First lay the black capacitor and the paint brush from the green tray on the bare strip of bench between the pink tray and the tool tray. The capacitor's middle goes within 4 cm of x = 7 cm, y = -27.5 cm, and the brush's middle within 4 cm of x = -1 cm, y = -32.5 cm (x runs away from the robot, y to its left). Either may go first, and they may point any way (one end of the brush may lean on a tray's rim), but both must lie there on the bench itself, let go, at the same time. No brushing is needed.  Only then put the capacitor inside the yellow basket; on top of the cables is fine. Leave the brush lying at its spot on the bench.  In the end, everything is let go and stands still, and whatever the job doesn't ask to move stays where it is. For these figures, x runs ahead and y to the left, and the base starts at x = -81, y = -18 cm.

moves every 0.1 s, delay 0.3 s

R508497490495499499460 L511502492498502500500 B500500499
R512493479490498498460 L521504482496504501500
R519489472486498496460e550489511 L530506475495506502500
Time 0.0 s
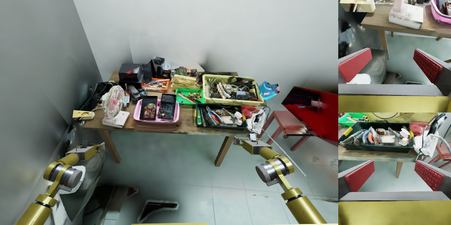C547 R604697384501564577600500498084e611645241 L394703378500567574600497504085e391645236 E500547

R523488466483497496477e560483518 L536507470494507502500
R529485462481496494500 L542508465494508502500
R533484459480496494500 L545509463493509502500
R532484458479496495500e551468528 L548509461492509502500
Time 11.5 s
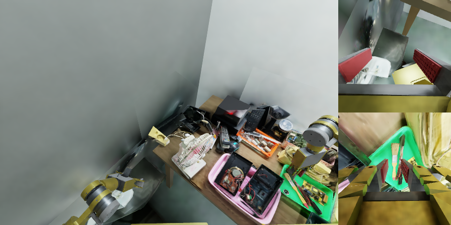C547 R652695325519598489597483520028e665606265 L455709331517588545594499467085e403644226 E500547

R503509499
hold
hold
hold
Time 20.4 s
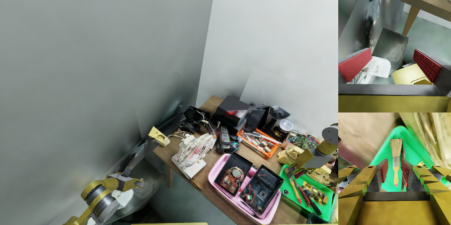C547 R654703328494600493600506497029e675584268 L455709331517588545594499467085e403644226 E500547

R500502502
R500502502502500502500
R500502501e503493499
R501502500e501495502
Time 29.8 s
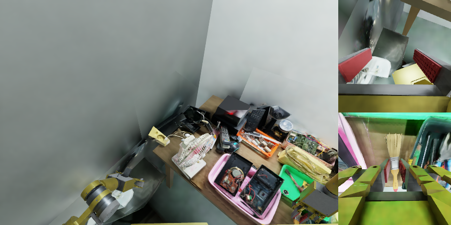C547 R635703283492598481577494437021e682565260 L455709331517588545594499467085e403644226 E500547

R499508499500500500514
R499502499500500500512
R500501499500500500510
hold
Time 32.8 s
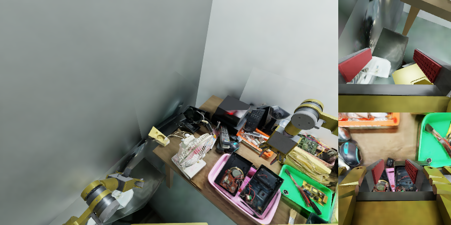C547 R620687346500600498566499425048e663592284 L455709331517588545594499467085e403644226 E500547

R499500502
hold
hold
hold
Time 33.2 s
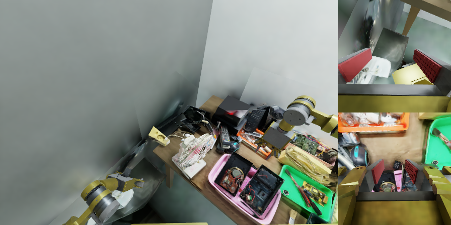C547 R618687350500600500566500425048e658595287 L455709331517588545594499467085e403644226 E500547

R500506499499494502460
R499512497497487503460
R499518496495481504465
R499523497494476505484
R499523496493479504500
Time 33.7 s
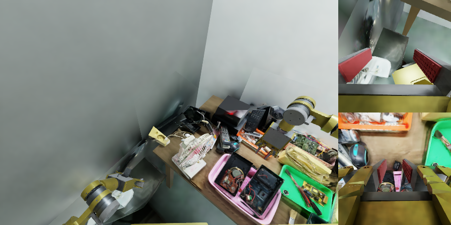C547 R618689350499600498571500430026e658595287 L455709331517588545594499467085e403644226 E500547

R497521496494482503500
R496519497496487502500e482513507
R496518496497492501500e485514503
R494516496499497501500
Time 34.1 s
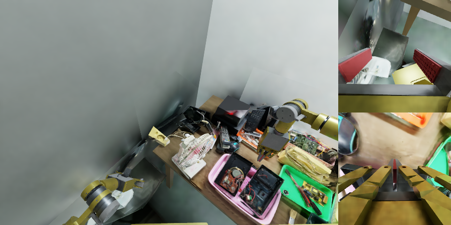C547 R618698348495599488591500458000e653597291 L455709331517588545594499467085e403644226 E500547

R495514496
R498508497
R499502499
hold
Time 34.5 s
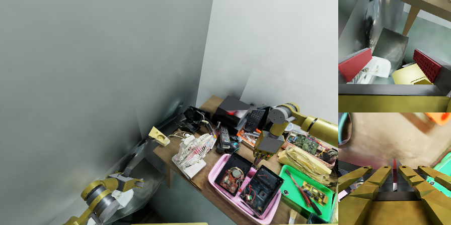C547 R616705347494599484595500467000e648601293 L455709331517588545594499467085e403644226 E500547

hold
R500501500
R500502500
R500502500
R500502500
R500503500
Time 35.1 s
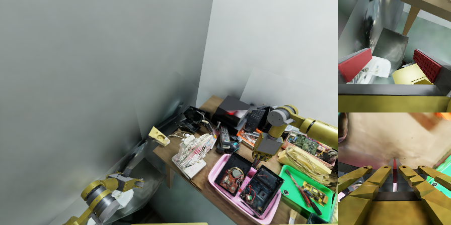C547 R616707347494599484594500467000e647602292 L455709331517588545594499467085e403644226 E500547

R500502500
R500502500
R500502500
R500502500
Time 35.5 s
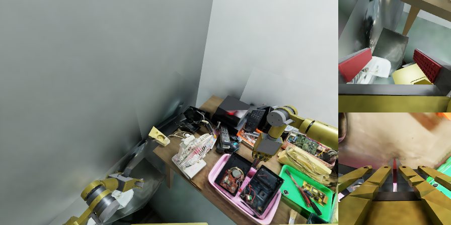C547 R616708347494599484594500467000e647602292 L455709331517588545594499467085e403644226 E500547

R500502500
R499502500
R500502500e496505499
R500502500e496505499
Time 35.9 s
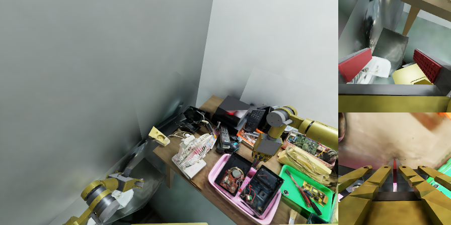C547 R616708347494599484594500467000e647602292 L455709331517588545594499467085e403644226 E500547

R499503500
R500500500
R500500500
R500500500
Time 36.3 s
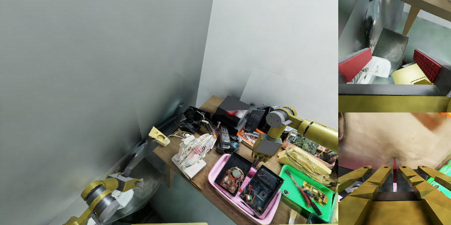C547 R616709347494599484594500467000e646603292 L455709331517588545594499467085e403644226 E500547

R500499500
R500498499
R500498500
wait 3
R505500504
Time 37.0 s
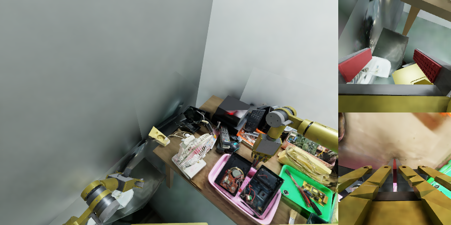C547 R615709347494599484594500467000e646603292 L455709331517588545594499467085e403644226 E500547

R509501509
R510501510
R510500510
R511499510
R510500510
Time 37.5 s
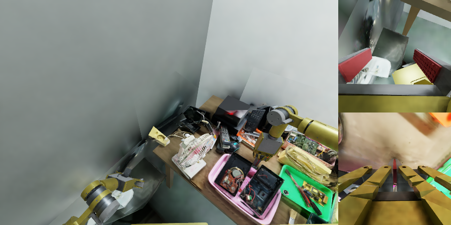C547 R619709349494599484595500467000e645602294 L455709331517588545594499467085e403644226 E500547

R510500510
R510500511
R510499511
R509499509
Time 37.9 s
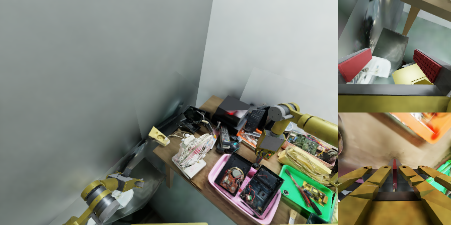C547 R624709353495599484595500468000e642600297 L455709331517588545594499467085e403644226 E500547

R505488505
R501477501
R499483501501512499500
R499491500502523497500
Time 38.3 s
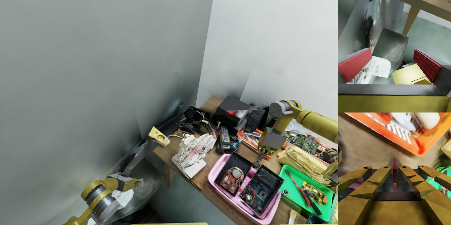C547 R627708357495598483595500468000e641599299 L455709331517588545594499467085e403644226 E500547

R499495498502526497540
R499497498502527497540
R500499498502527496540
R499500498502528496523e502514487
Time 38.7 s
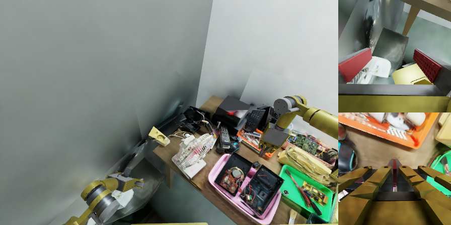C547 R626702357493599487584499445003e645598296 L455709331517588545594499467085e403644226 E500547

R499499498501528496509e498515489
R497500498500527497500
R497500498500527496500
R498500498500528496500
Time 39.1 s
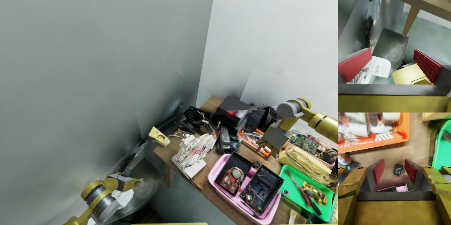C547 R627701356496600493546496411047e648603290 L455709331517588545594499467085e403644226 E500547

R497500499499527497500
R498500499498527497500
R497500499498528496500
R497501498498528496500
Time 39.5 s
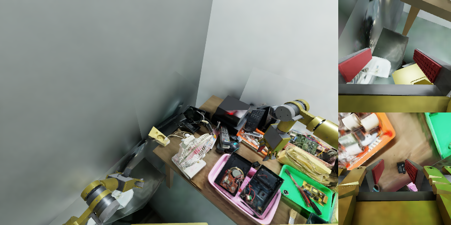C547 R626701356498600494504494400047e646606289 L455709331517588545594499467085e403644226 E500547

R497500499498527497500
R497500499497527498500
R497500499497528498500e483507505
R497499499497528498500e483507505
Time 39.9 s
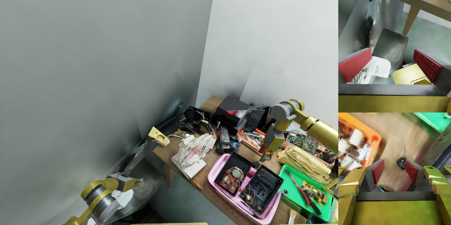C547 R625701355501600491465492407047e642609290 L455709331517588545594499467085e403644226 E500547

R495500499497528499500
R497500499496527499500
R498500499497521500500
R497500500498516500500
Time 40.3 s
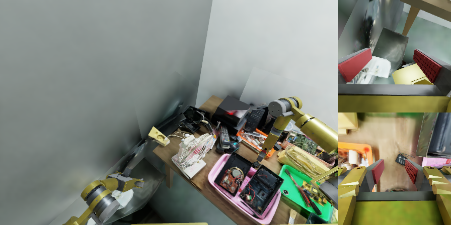C547 R624701354499599486428490432047e636611292 L455709331517588545594499467085e403644226 E500547

R499500500499510500500
R499500500499504500500
hold
hold
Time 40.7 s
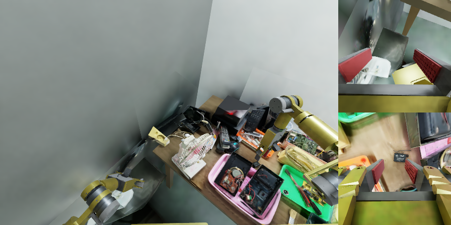C547 R623701354495598483410488458047e633610294 L455709331517588545594499467085e403644226 E500547

hold
hold
R495507494500505500500
R489514488501510500500
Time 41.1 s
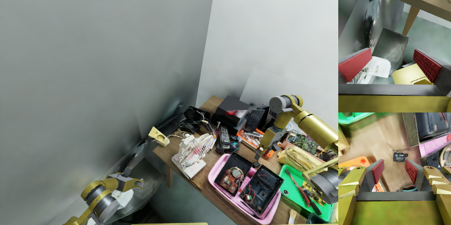C547 R623701354494598482410487459047e633611294 L455709331517588545594499467085e403644226 E500547

R491518489500506500500
R496518493500502500500
R498516496
R498516496
R499509497499500500477
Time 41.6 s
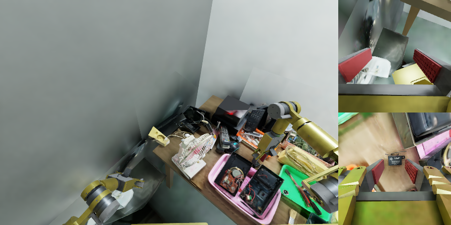C547 R620707350493598484406488468047e632615290 L455709331517588545594499467085e403644226 E500547

R500502499499500500477
R500500500500500501485
R500500500500500501490
R500500500500500500490
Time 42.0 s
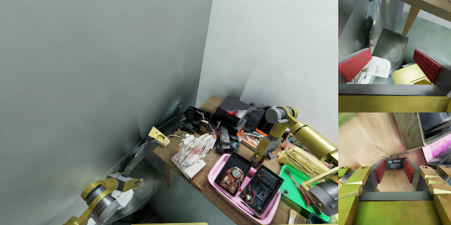C547 R620711349493598483406488469038e632616289 L455709331517588545594499467085e403644226 E500547

R500500500500500500490
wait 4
R503489506
R507478511
R512466512500499499490
R516457511500498499490
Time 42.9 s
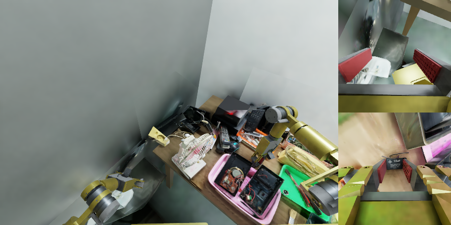C547 R620711349493598483406487468035e632615290 L455709331517588545594499467085e403644226 E500547

R517457499501495500490
R517459486501493500490
R513473469500491501490
R509485457499488502490
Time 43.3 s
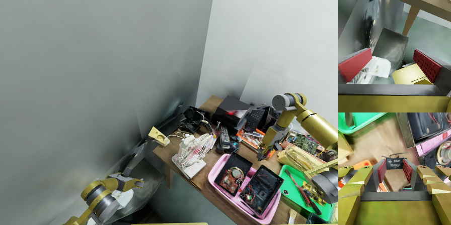C547 R625692353494598483408488464035e636611291 L455709330517588545594499467085e403644226 E500547

R507495451499487501490e512521464
R504501450499488501490e508522462
R502503449498488502490
R503503448498487502490
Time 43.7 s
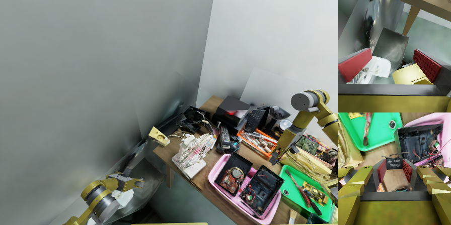C547 R630684338495598481414486451035e644613282 L455709331517588545594499467085e403644226 E500547

R502504449498488501490
R503505449498488501490
R501513456499489500490
R500521463500491499490e496514461
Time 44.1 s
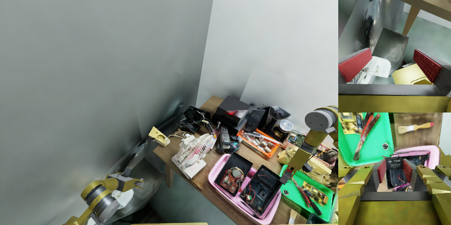C547 R631685317496597478425483436035e649620266 L455709331517588545594499467085e403644226 E500547

R497529475502495499490e490515466
R494535486503499498490
R496531490503499498490
R497528493502499499490
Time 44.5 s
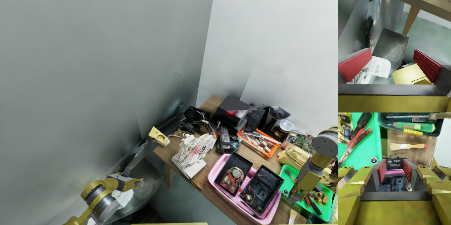C547 R632692300500598478436483425035e651624250 L455709331517588545594499467085e403644226 E500547

R499522496e490508490
R499516498e489508494
R498514499
R500513499
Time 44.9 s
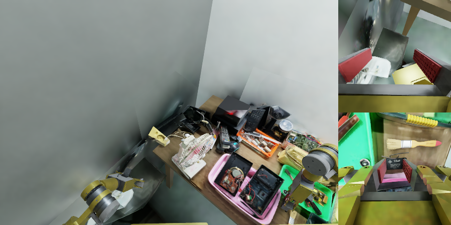C547 R631705297503598482437488424035e649628241 L455709331517588545594499467085e403644226 E500547

R500507499
hold
hold
hold
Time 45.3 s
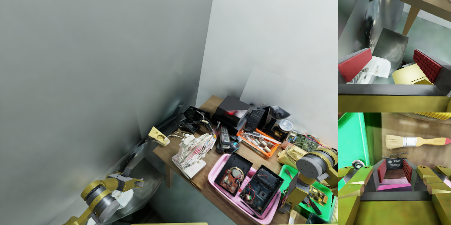C547 R630710297503598482436488424035e646630239 L455709331517588545594499467085e403644226 E500547

hold
R500500500501500500515
R500500500501500500515
R500500500500500500512
hold
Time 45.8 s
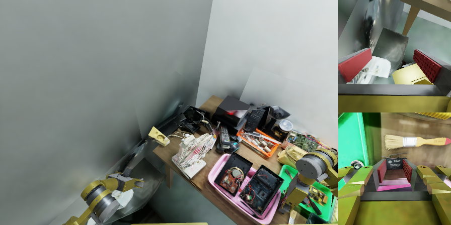C547 R630711296503598482436488424036e646630239 L455709331517588545594499467085e403644226 E500547

hold
hold
hold
R500489502
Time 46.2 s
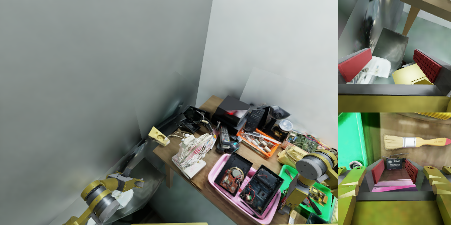C547 R630711296503598482437488424048e646630239 L455709331517588545594499467085e403644226 E500547

R500478504
R500477506
R500479506
R500489504e494503505
R500498501e493504502
hold
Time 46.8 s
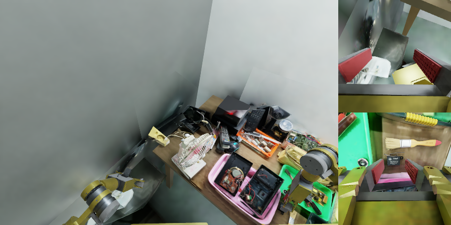C547 R630703297503598482437488424048e646629241 L455709331517588545594499467085e403644226 E500547

hold
hold
R500508499499501499500
R499516498499503499500
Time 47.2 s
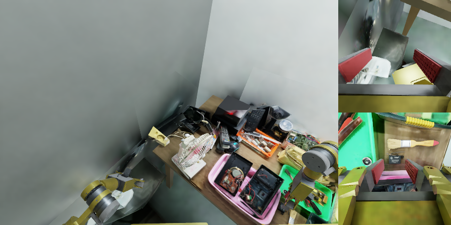C547 R630701298503598483437488424048e645630242 L455709331517588545594499467085e403644226 E500547

R499517496
R500516496
R500514497e491505494
R500512496e490506494
R499507498500501500476
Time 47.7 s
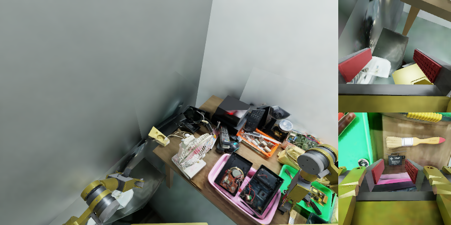C547 R630708297503598482434489425048e643631241 L455709331517588545594499467085e403644226 E500547

R500501499500501500476
R500500500500500500485
R500500500500500500490
R500500500500500500490
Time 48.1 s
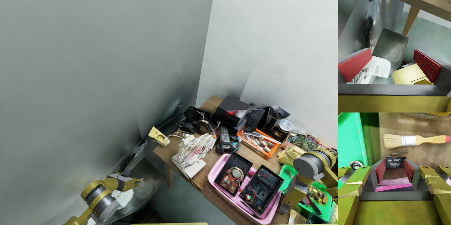C547 R630711296503598482434488425037e641632239 L455709331517588545594499467085e403644226 E500547

R500500500500500500490
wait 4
R500487500498500501490
R500474500497501502490
R508463501498501503490
R515457499499500504490
R528461498502499504490e508494501
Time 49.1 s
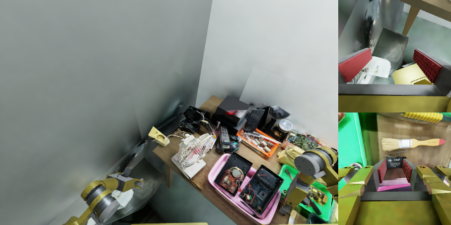C547 R630708295502598479434486426035e642632240 L455709331517588545594499467085e403644226 E500547

R538467497503498504490e509493494
R541472496504500503490
R544475495505499502490
R547479493505499501490
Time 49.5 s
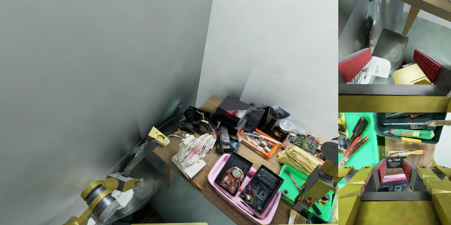C547 R640689294495598479437481425035e646628241 L455709331517588545594499467085e403644226 E500547

R549483493505499500490e510491490
R549489492505499499490e507493490
R549494492505500498490
R550496491505500497490
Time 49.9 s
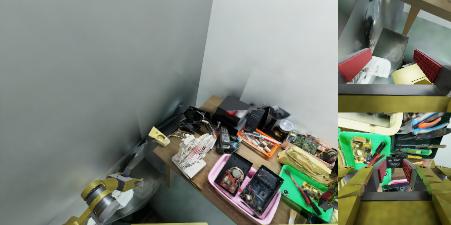C547 R658680292493599486439485422035e652624237 L455709331517588545594499467085e403644226 E500547

R550498491505500497490
R549504491504500497490
R547508491504500497490e502496492
R530522493503500499490e495504494
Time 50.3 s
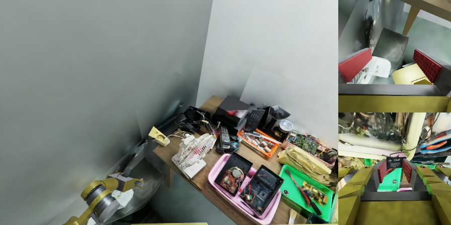C547 R679678289496600495440493420035e656620231 L455709331517588545594499467085e403644226 E500547

R514535497
R505534497
R501529498
R499523499
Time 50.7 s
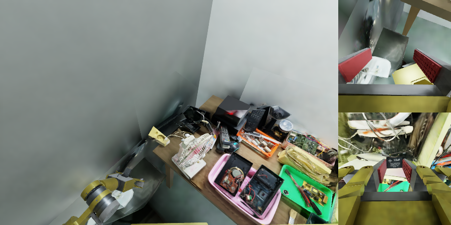C547 R697686287499600501440500420035e656619228 L455709331517588545594499467085e403644226 E500547

R499518499
R499516499
R499515499
R500508500
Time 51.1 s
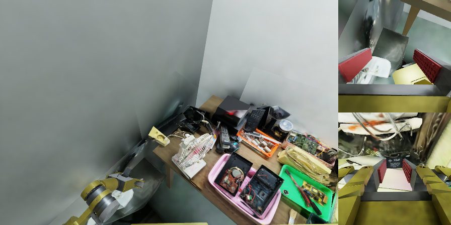C547 R697697287499600500440500420035e654621227 L455709331517588545594499467085e403644226 E500547

hold
hold
hold
R499500500501500499514
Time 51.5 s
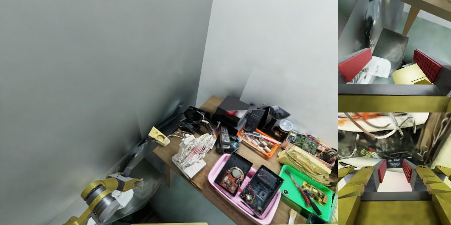C547 R697701287499600500440499420035e653622227 L455709331517588545594499467085e403644226 E500547

R500500499501500499513
R500500499500500500511
hold
hold
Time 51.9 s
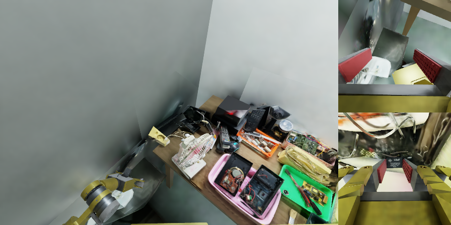C547 R696701286499600500440500420044e653622226 L455709331517588545594499467085e403644226 E500547

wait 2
R500490500
R500480500
R500468501
R500459501
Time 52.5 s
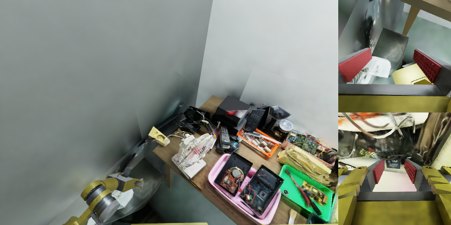C547 R696700286499600500440500420045e653622226 L455709331517588545594499467085e403644226 E500547

R501458501
R502459501
R502469501
R501478501
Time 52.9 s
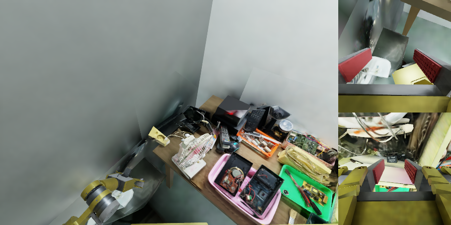C547 R696686285499600499440499420045e655620227 L455709331517588545594499467085e403644226 E500547

R500489501e500501505
R501497501e497503503
hold
hold
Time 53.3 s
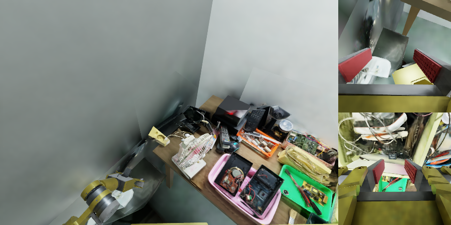C547 R696674286499600500440500420045e659617229 L455709331517588545594499467085e403644226 E500547

hold
hold
hold
hold
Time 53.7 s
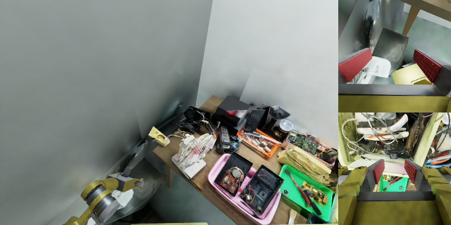C547 R697673286500600500440500420045e659617230 L455709331517588545594499467085e403644226 E500547

hold
hold
hold
hold
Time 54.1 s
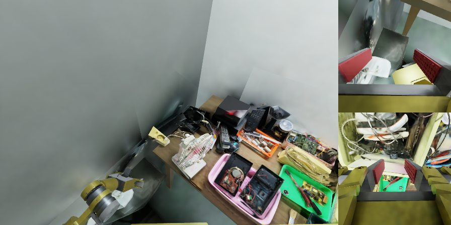C547 R697673286500600500440500420045e659617230 L455709331517588545594499467085e403644226 E500547

hold
hold
hold
hold
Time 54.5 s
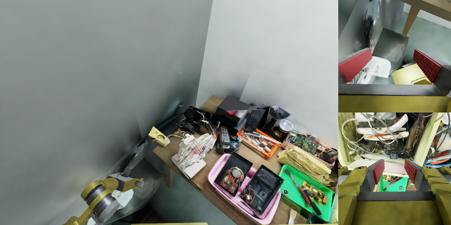C547 R697673286500600500440500420045e659617230 L455709331517588545594499467085e403644226 E500547

done
